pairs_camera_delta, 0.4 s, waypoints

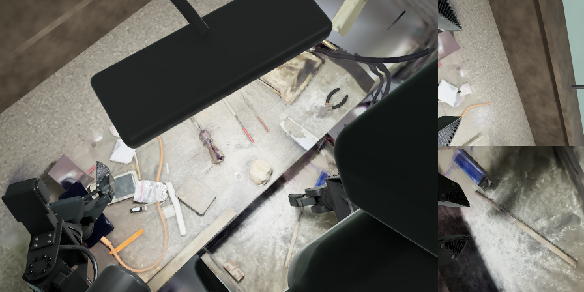R 206 132 936, -23 12 97, -94 24 -26, 40. L -275 41 672, -23 -61 76, 96 -27 8, 108. Camera 906, 0 -27 -96

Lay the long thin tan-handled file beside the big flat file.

R: position x=+11 y=+60 z=+31 rotation rx=-2.9 ry=+8.4 rz=+13.1 grip=+1
